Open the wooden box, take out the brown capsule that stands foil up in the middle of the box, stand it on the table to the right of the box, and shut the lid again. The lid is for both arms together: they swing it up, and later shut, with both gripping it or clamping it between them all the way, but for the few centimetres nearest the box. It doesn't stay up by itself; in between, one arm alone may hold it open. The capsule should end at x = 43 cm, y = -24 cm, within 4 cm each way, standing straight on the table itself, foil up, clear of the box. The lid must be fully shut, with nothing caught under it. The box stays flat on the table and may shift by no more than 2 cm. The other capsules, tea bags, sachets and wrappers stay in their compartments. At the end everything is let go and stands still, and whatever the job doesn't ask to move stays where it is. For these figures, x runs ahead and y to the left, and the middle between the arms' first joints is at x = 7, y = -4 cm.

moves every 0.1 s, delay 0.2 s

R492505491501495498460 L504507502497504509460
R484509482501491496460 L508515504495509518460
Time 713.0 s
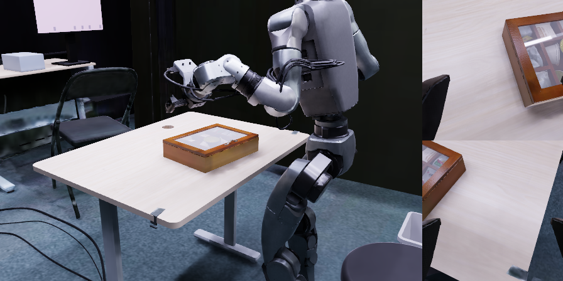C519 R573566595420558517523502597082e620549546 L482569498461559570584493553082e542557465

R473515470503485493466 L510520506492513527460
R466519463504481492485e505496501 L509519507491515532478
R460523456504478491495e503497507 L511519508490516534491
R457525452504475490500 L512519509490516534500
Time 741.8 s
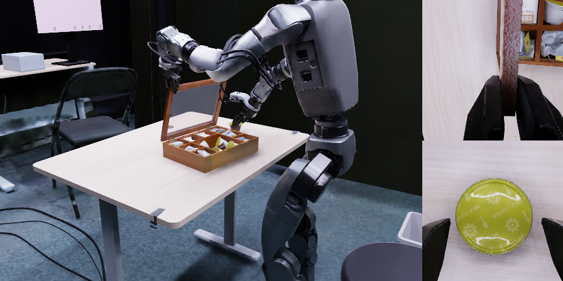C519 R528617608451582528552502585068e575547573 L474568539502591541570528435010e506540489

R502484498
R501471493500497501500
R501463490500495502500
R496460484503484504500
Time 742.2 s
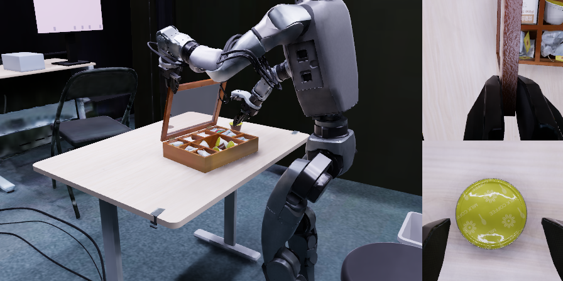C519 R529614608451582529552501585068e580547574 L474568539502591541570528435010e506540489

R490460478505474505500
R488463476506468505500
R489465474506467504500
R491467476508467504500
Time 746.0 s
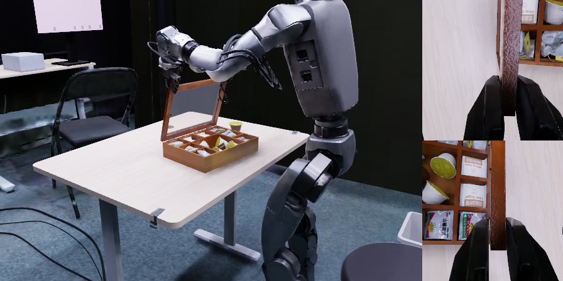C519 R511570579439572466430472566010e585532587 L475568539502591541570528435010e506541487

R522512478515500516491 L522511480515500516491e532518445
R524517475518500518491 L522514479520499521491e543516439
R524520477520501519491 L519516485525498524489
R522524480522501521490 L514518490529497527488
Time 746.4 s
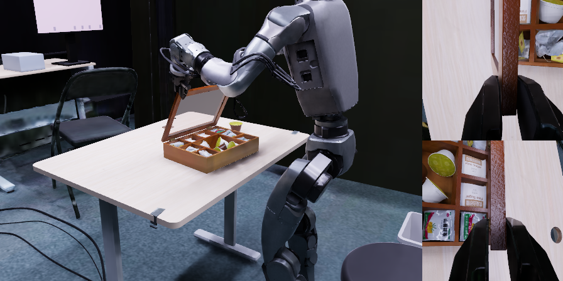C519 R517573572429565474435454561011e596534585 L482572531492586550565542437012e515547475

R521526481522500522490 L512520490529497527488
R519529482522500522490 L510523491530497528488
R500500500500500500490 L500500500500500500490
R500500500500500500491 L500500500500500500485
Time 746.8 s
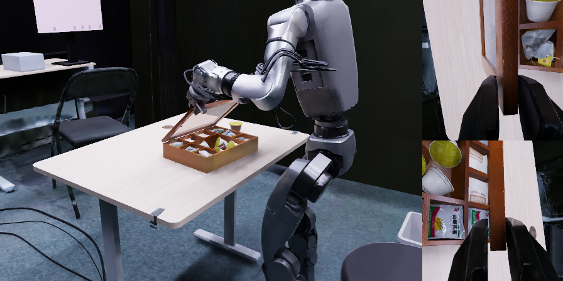C519 R525582565414550490451426547011e606539579 L491581523479575562555562444014e531551460

R501498499 L491496510512497507483
R501500498502502505490 L492499508509497506484
R500499498 L491497509509496506484
R500499498 L491497509509496506484
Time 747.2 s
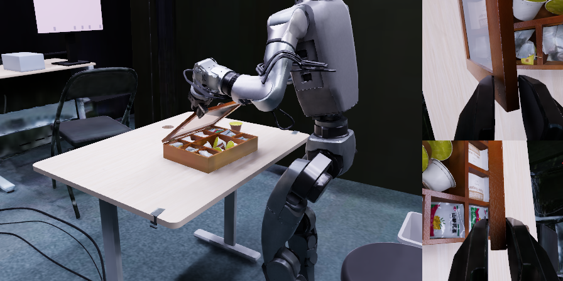C519 R526583565413549491452424545011e607540578 L493582521486581557556554437017e531552461

R500499498 L491497509509496506490
R501500497501500503490 L491497509514494510490
R501501496502500503490 L491498509519493515490
R502502495503499504490 L490498509524491519490
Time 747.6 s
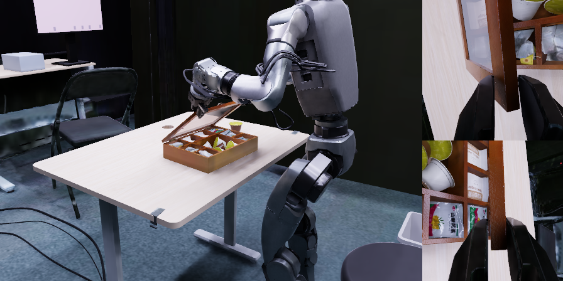C519 R526583565413549492453424544011e608540578 L493582521486581556556554437017e532552461

R502501493503499506490 L488496509526491522490
R503503491504498508490 L488497507527491523490
R503505488505497508490 L488497504526491523485
R504506486506497509490 L490498502525492522486
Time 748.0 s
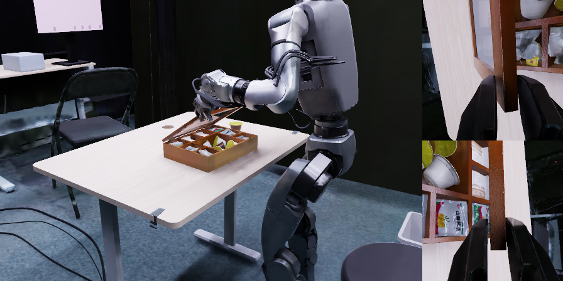C519 R528586565412546495456420541011e608541576 L494585522473570567550569448015e540553459

R505508484506496509490 L490498500524492521487
R506509483506496509490 L492499499522494520490
R506511482506496509490 L494500497520494518489
R507512481505496509491 L495501495519495517490
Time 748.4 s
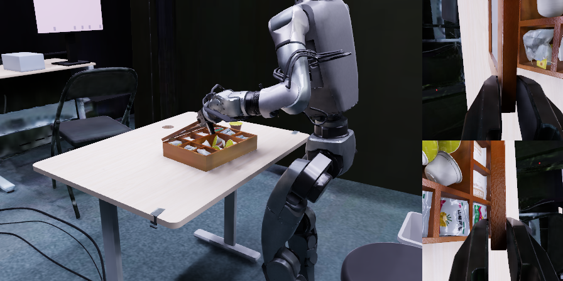C519 R529589565408538500464413533010e609544573 L494588522460551576539585464011e546553459

R507513480505495509491 L496502494518495515490
R507513480505495508491 L497503494517496515490
R508514479505495508491 L498503493517496515491
R508515479505494508491 L498502492517496515491
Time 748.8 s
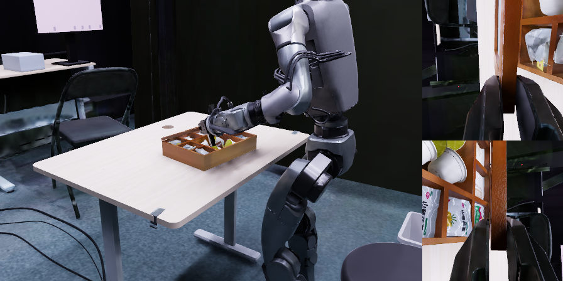C519 R530593563404529504473407524010e608547569 L495593522455537581529592474010e547554461

R508515479505494508491 L499502492517496515491
R507514481504494508491 L500501491516496514491
R507514481504494507491 L500501491516496514491
R507514481503494507491 L501500491515496514490
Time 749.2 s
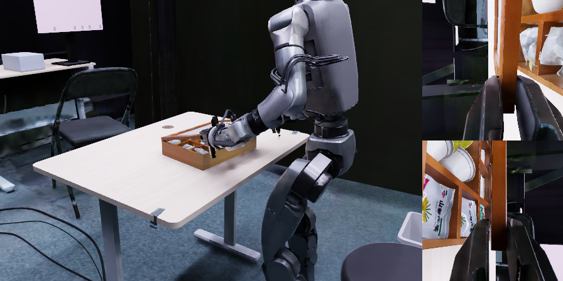C519 R532598562402519506482403514010e605551565 L495599522452525584521596483010e544556464

R506514481503494506491 L501500490515496514490
R507513482503494506491 L502498490514497513490
R507513482502494505491 L503497490514498512490
R506511482501494504491 L503495490513498511490
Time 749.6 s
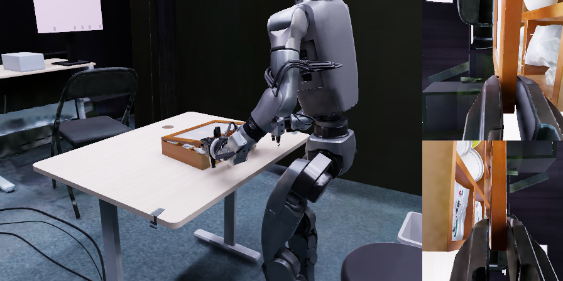C519 R532602562401511507489401506010e600555561 L496604521450514585513599492010e539559470

R506509484500494503491 L504493489512498511490
R506507485500495502491 L505491489510498509491
R500500500500500500491 L500500500500500500491
R500500500 L500500500500500500491
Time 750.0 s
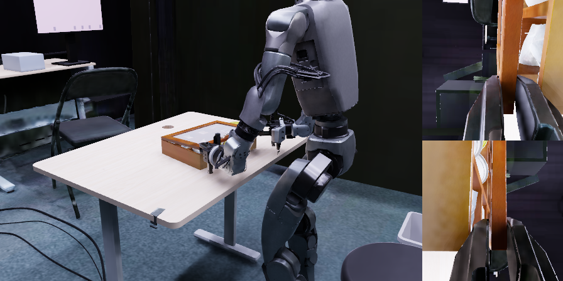C519 R533605560400506506494400502010e594557557 L494606522449506586506600497010e532560479

R499500495 L505495500
R503502494 L511492492
R504501491500497501491 L516492485504499502491
R504501491500497501491 L514485486505499503490
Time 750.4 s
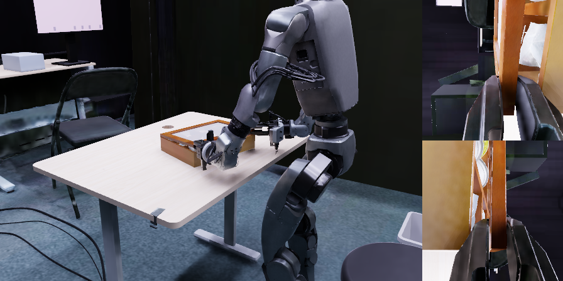C519 R532605562401506508494400503010e593557556 L490606527450509586508599494010e530559481

R502501493 L510487489506500503490
R501500494 L509487490507500504490
R500500495 L508487491509500504490
R500500496 L508487491509500504490
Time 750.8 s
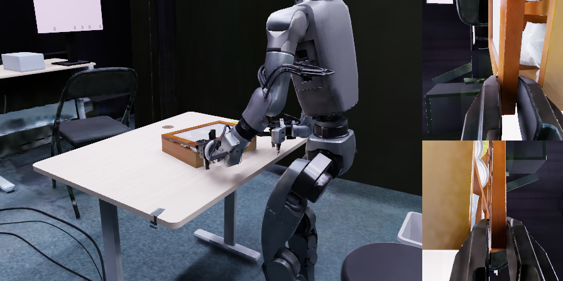C519 R533605560400505507495400503010e593557556 L492606525449515585510599489011e535560475

R500500497 L508487491509500504490
R499500497 L507487491509499505490
R499499498 L507487492510499505490
R499499498 L507487492510499505490
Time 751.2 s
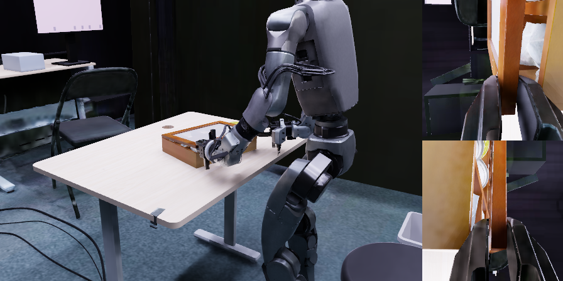C519 R533605560400505506495400502010e593558556 L492606525450516585510599488012e536560475

R499499498 L507487492510499505490
L507487492510499505490
L507487492510499505490
R499499498499498499491 L508484490510499505490
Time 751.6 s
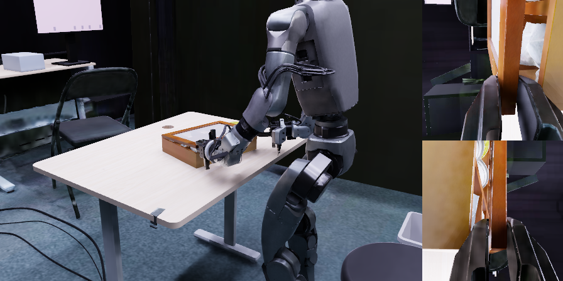C519 R533605560400506506495400502010e593557556 L492606525450516585511599488012e536560474

R500499498498497499491 L509481489511498506490
R500499495498497499491 L512478486511498506490
R501500496498497499491 L513477485512498507490
R501500496499498498491 L514477485513499507490
R501501497 L515478485513500507490
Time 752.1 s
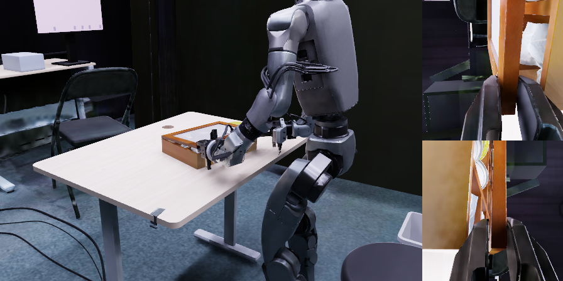C519 R533605559400506503494400504010e595557557 L493606523448517584511599487012e538559472

R501501498499499498491 L517478485513500507490
R501502499 L518479485513501507490
R501502499 L518480486514501507490
R502503501 L518481487514501507490
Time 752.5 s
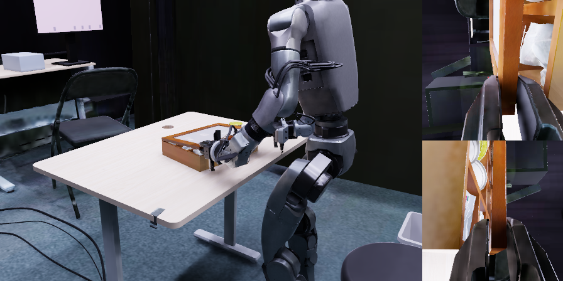C519 R534605556400507499493400505010e596557557 L495605518446516582510599487011e541559469

R501504502501501499491 L518483488514502507490
R501505503 L517483489514502507490
R501505505 L516483491513502507490
R500504505502501498491 L515483493513502507490
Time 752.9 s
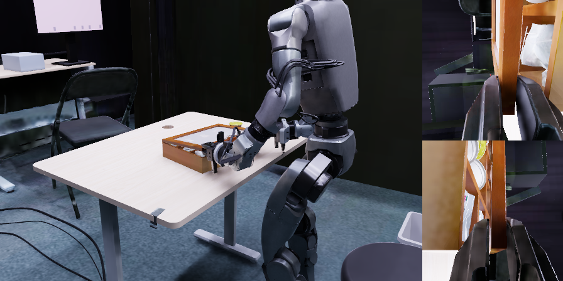C519 R534605554400506497494400506010e596557557 L496605516445514582509599489011e542558468

R500504506502502498491 L514482494512502507490
R500504506502502498491 L513482494512502506490
R500504507502502498491 L513482495512502506490
R499503506 L513482495512502506490
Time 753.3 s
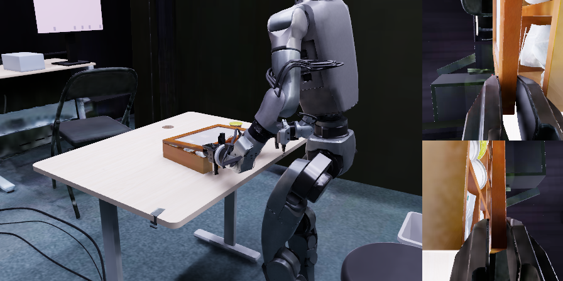C519 R534605554400506497494400506010e595557556 L497605515445513582508599490011e542558468

R499503506 L511482496512502506490
R499503506 L511482497512502506490
R499503506 L510482497512502506490
R499503506 L510481497512502505490
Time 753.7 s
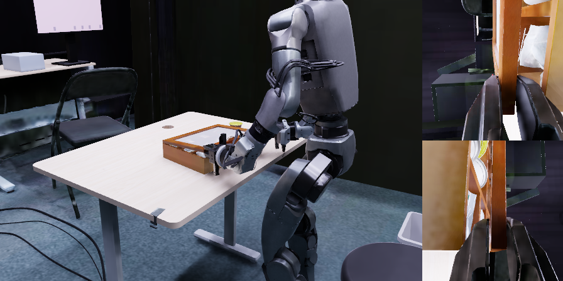C519 R534605554400506497494400505010e595557556 L498605514445512582508599490011e542558468

R499502505 L510481497511502505490
R499502505 L510481498511502505490
R499502505 L509481498512502505490
R500502505 L509482498512501505490
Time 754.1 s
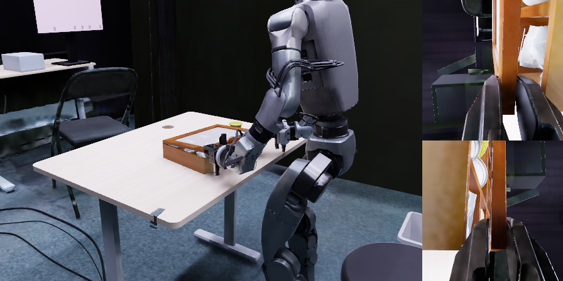C519 R534605554400506497494400505010e595557556 L498605514445513583508599490011e542558468

R500502505 L509481498512501506490
R499502505 L509481498512501506490
R500502505 L509481498512501506490
R500502505 L509481498512501506490
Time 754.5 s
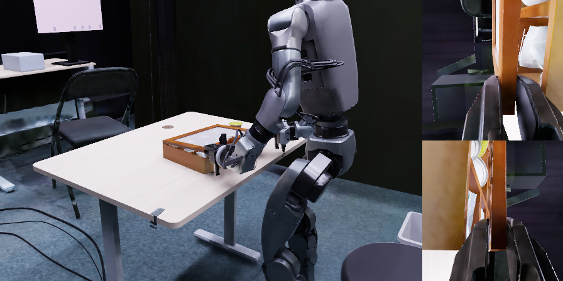C519 R534605554400506497494400504010e595557556 L498605514445513583508599490011e542558468

R500502505 L509481498512501505490
R500502505 L509481498512501505490
R500502504 L509481498512501505490
R500502504 L509481498512501506490
R500502504 L509481497512501506490
R500502504 L509481497512501506490
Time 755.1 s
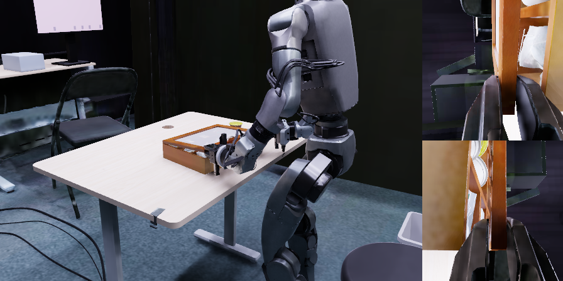C519 R534605554400506497494400504010e595557556 L498606514445513582508599490011e542558468

R500502504 L509481498512502506490
R500502503 L509481498512502506490
R500502504 L509481498512502506490
R500502504 L509481498512501506490
R500502503 L509481498512501506490
R500502503 L509481498512502506490
R499501507500503499491 L509481497512502506490
R498500510500504500491 L509481497512502505490
R496499513500506500491 L509481497512502505490
R496498516501506500491 L508481497512501506490
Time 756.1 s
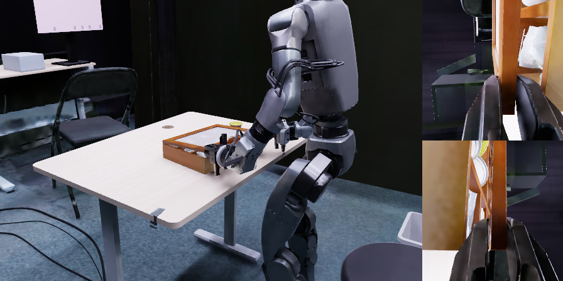C519 R534605554400506498493400504010e595557556 L498606514445513583508599490011e542558468

R496497514501506500491 L507481497512501506490
R497497512501505500491 L507482496511501506490
R498498510501504501491 L507482496511501506490
R500498508 L507483495510501506490
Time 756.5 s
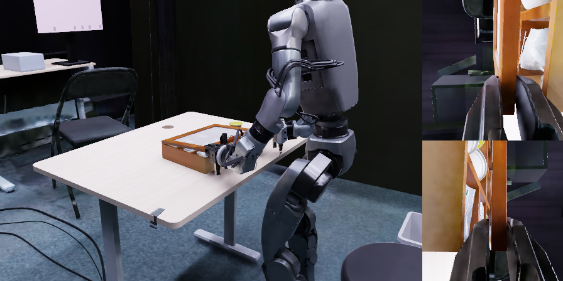C519 R533605557400507502493400505010e595557556 L499605515446512583508599491010e542558468

R501499508 L507483495510501506490
R500498507 L507483495510500506490
R501498507 L506483495510500506490
R500498506 L505483496510500506490
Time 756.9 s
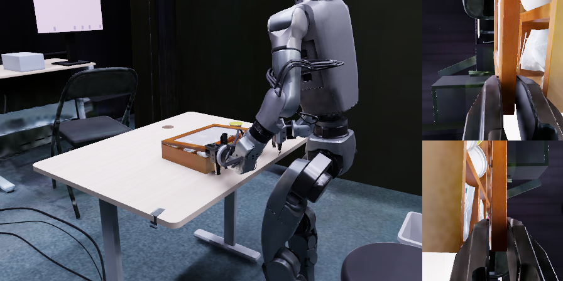C519 R533605557400507503493400505010e595557556 L499605515446511583508599492010e542558468

R500498506 L505483496510500506490
R500498506 L505483496510500506490
R500498506 L505483496510500506490
R500498505 L504483496510500506490
R500499504 L504483495510500506490
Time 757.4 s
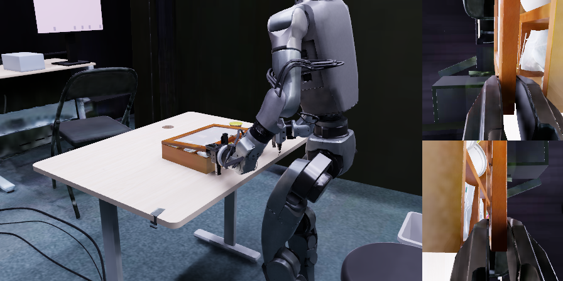C519 R533605558400507503493400505010e595557557 L499605515446511583508599492010e542558468

R500499503 L504483495510500506490
R501499502 L503483495509500506490
L502482495509499506491
L502482495509499506491
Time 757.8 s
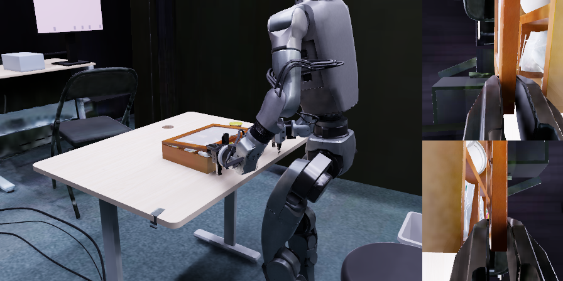C519 R533605559400507504493400505010e595557557 L500605515447511584508599493010e542558468

L501482494509499507491
L501482494510499507490
L501483494510499507490
R505497499500499500514 L503480491510499507514
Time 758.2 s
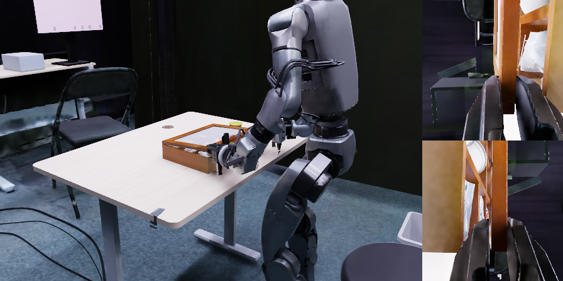C519 R533605559400507505493400505010e595557557 L500605515447511584509599492010e543558468

R509495499500499500513 L505477488509499506512
R516497495499499500510 L506474482510498507509
R522502490498498498500 L504473478511497508500
R525498494498497498500 L500467475513496509500
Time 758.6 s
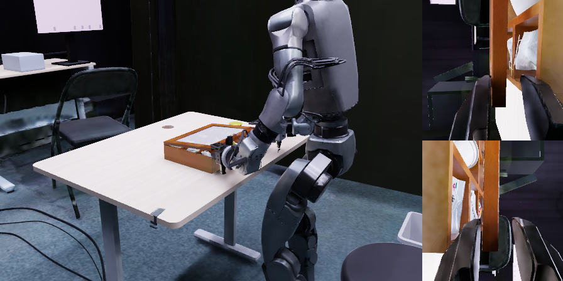C519 R534603561400505507496400503023e597556558 L504606514450514585511599490021e544557466

R526492498498497498500 L496461474513496510500
R523485501498497498500 L487452475514496511500
R520485499496496496500 L481440483518496512500
R513492493495496496500 L481446493519497512500
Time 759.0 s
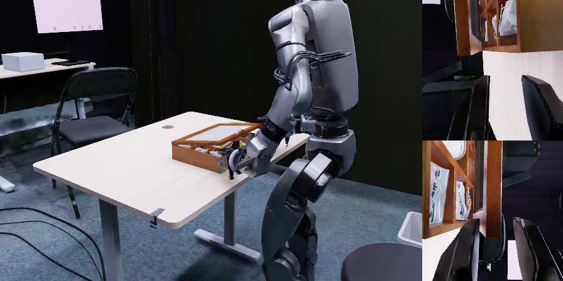C519 R541599564400502508498400501024e604554561 L508607504450522584514597482023e547554460

R507502488495496496500 L485455500519497512500
R504510484495497495500 L487462503519497512500
R506512486496497494500 L488464502518496512500
R506512486496497494500 L488464502518496512500
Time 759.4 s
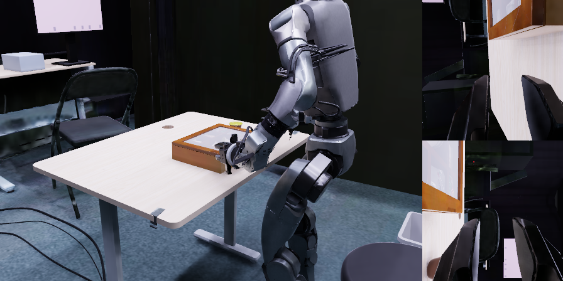C519 R544593567400500508500400500023e609550565 L506601500450522584514598483023e548551456

R507513486495496494500 L488465502518496512500
R505510488496496495500 L491468502516497511500
R504507492497498496500 L494474501513498509500
R502503496 L496478500511499507500
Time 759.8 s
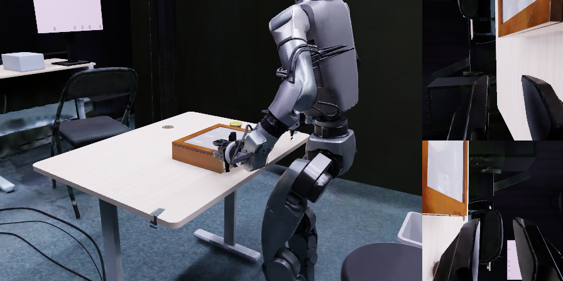C519 R545594565400503506497400503023e610550564 L504598500448516584511599488023e548551456

L498483500509499505500
L499487500507499504500
L499491500505500503500
L500495500503500502500
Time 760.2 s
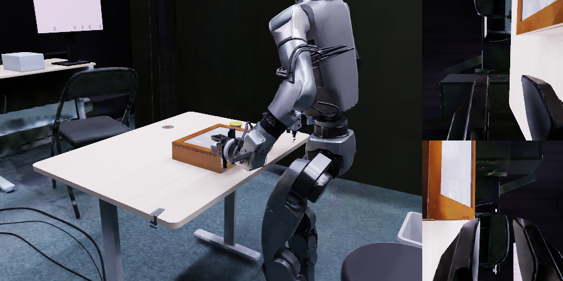C519 R545596563400506505495400504023e610550564 L503594501447507584506600495022e548551456

hold
hold
hold
hold
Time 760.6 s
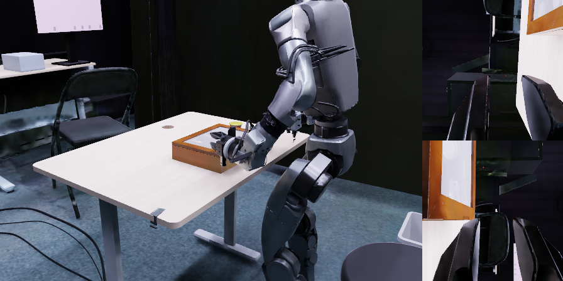C519 R545596563400506505494400504023e610550564 L503592501446503584504600499022e548551456

R496498496496500493511
R493496492491500487511
R489491488487501483507
R487491486485502482500
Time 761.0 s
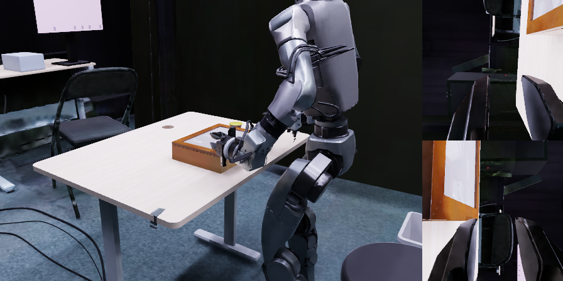C519 R545596563401511504489401506030e611549565 L503592501446503584504600499022e548551456

R486490486485502482500
R487491487485502481500
R488493487485502481500
R487494487485501481500
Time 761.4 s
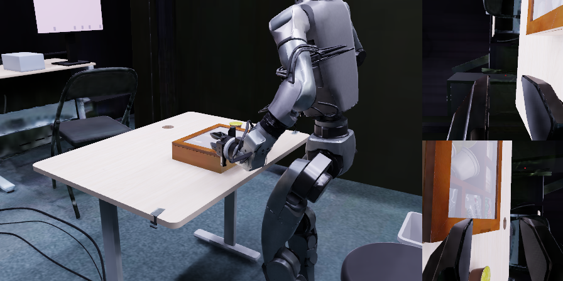C519 R542594558406535502466409522034e614544569 L503592501446503584504600499022e548551456

R487495488485501482500
R488496488485501481500
R488498488485502481500
R487498487485502481500e481513498
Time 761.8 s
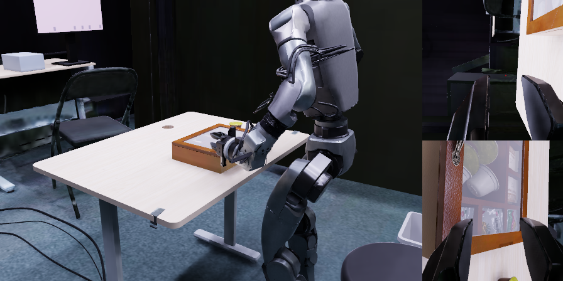C519 R539594553418557495445425537034e612544571 L503592501446503584504600499022e548551456

R489500487485502481500e478514497
R489500489486502481500
R489500489486502481500
R489501488486502480500
